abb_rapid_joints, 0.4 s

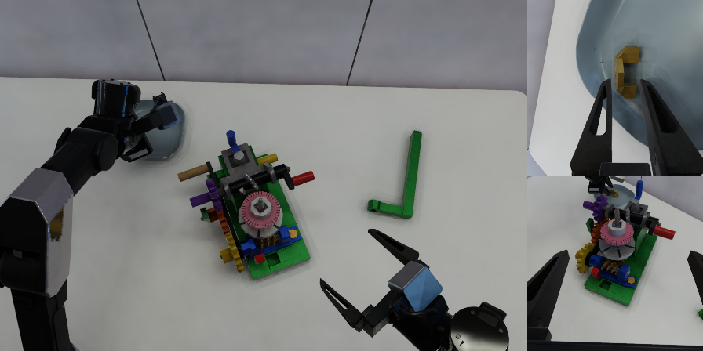R joints 51 62 -43 -7 -5 1, 209 -111 256, 68 69 -24, 71 -71 0, 96. L joints -11 126 -98 22 10 59, 520 271 37, 60 3 -80, -72 -41 -56, 25. Camera 71 4 894, 38 1 -93, 3 -100 0
T_ROB_R: MoveAbsJ [50.9,61.7,-43.5,-6.8,-5.3,0.9], vmax, fine, tool0;
T_ROB_R: g_MoveTo 95.9;
T_ROB_L: MoveAbsJ [-10.8,126.3,-98.1,22.1,9.8,59.1], vmax, fine, tool0;
T_ROB_L: g_MoveTo 24.5;

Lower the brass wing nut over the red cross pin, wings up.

T_ROB_R: g_MoveTo 96.9;
T_ROB_L: MoveAbsJ [-10.7,127.0,-97.0,18.3,10.2,60.0], vmax, fine, tool0;
T_ROB_L: g_MoveTo 23.6;
